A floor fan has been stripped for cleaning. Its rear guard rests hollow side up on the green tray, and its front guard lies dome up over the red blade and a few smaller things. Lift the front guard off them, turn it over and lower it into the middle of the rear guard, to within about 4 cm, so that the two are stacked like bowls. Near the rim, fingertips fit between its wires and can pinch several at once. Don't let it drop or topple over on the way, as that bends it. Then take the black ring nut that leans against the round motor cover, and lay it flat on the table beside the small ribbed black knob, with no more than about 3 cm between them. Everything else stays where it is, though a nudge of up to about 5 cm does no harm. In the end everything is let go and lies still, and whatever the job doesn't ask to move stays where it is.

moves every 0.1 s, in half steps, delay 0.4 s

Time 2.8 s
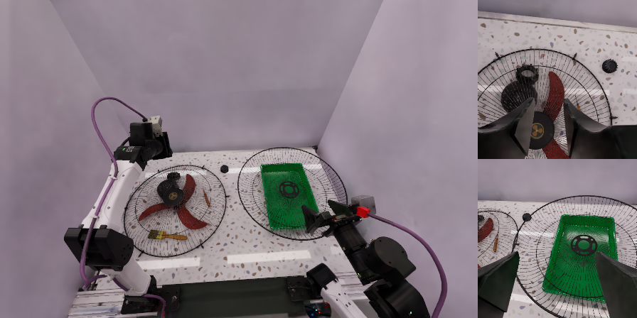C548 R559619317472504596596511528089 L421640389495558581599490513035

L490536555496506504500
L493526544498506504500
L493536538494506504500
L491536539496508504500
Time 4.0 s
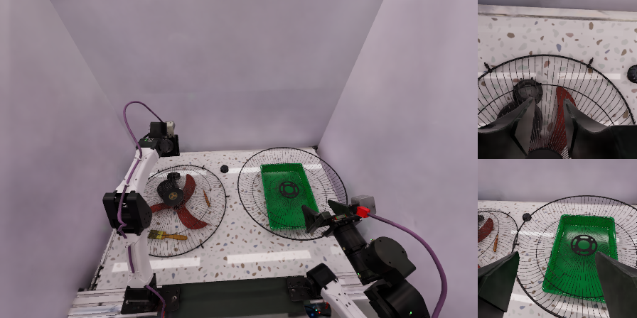C548 R559619317472504596596511528089 L418666409495570571599496510035

L490548531496508502500
L490538527498506502500
L490536521498506502500
L491526515498506502500
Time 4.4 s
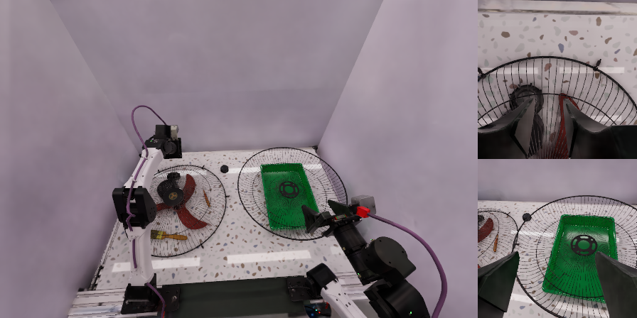C548 R559619317472504596596511528089 L418678414496574567600498509035

L493516517
L492512519502506500500
L493512515
L493506515502504500500
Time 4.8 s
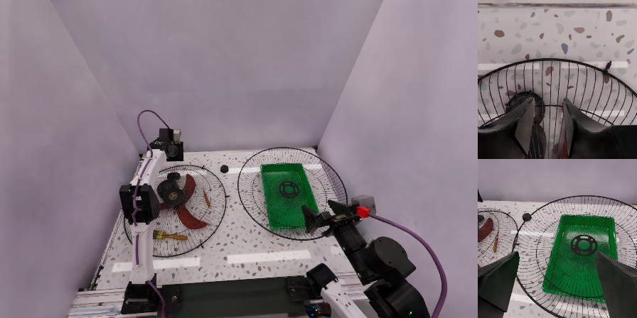C548 R559619317472504596596511528089 L417687416496577564600499507035

L493504513
L493500513
L495500512502504500500
L495502514
